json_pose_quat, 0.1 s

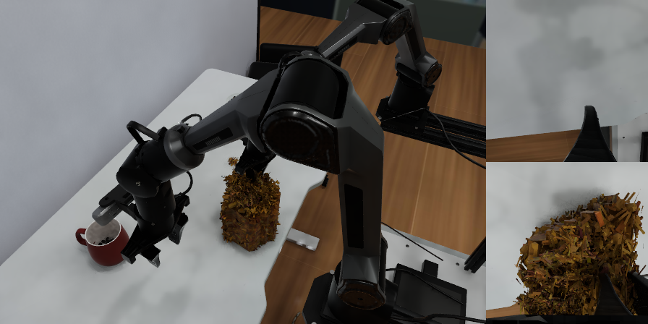R 266 82 169, 11 0 -99, -20 -98 -2, 21. L 324 354 202, 0 0 -100, -12 -99 0, 48. Camera 39 618 780, 31 -64 -71, -90 -43 0
{"right": {"position": [0.266, 0.082, 0.169], "rotation": [0.007, -0.993, 0.101, -0.055], "gripper": 0.021}, "left": {"position": [0.324, 0.354, 0.202], "rotation": [0.001, 0.998, -0.062, 0.001], "gripper": 0.048}}

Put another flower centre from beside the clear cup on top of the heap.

{"right": {"position": [0.267, 0.084, 0.167], "rotation": [0.008, -0.993, 0.101, -0.055]}, "left": {"rotation": [0.001, 0.998, -0.062, 0.000], "gripper": 0.049}}
